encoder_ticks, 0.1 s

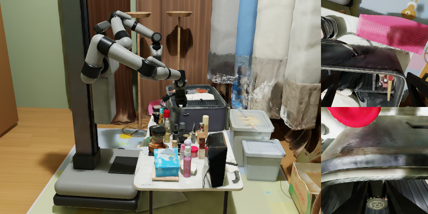R joints -66 1 -78 -70 -40 -33 -65, 422 125 124, 10 2 -99, -17 99 0, 24. L joints -34 124 -37 -127 -52 -60 -18, 240 409 263, 1 0 -100, -26 97 -1, 90. Camera 494 -1752 829, -10 93 -34, 99 11 0
1298,2061,1163,1255,1594,1670,1313,24,1662,3462,1626,607,1451,1365,1847,90

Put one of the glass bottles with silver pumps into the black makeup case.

1299,2059,1164,1256,1595,1670,1312,19,1662,3462,1626,607,1451,1365,1847,90
